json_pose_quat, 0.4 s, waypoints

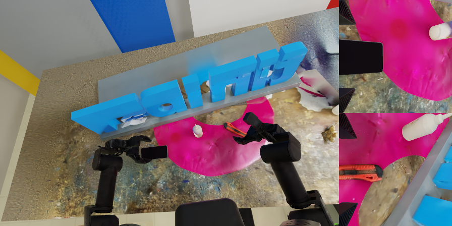R 475 -191 61, 41 50 -77, 78 -63 1, 103. L 408 293 51, 0 -57 -82, -100 -1 0, 103. Camera 146 -40 1091, 42 19 -89, -5 -97 -23
{"right": {"position": [0.475, -0.191, 0.061], "rotation": [0.145, -0.847, -0.407, -0.309], "gripper": 0.103}, "left": {"position": [0.408, 0.293, 0.051], "rotation": [0.212, 0.676, -0.673, 0.213], "gripper": 0.103}}

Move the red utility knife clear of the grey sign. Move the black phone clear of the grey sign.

{"right": {"position": [0.481, -0.191, 0.019], "rotation": [0.148, -0.848, -0.407, -0.306], "gripper": 0.070}, "left": {"position": [0.406, 0.289, 0.007], "rotation": [0.213, 0.672, -0.676, 0.214]}}
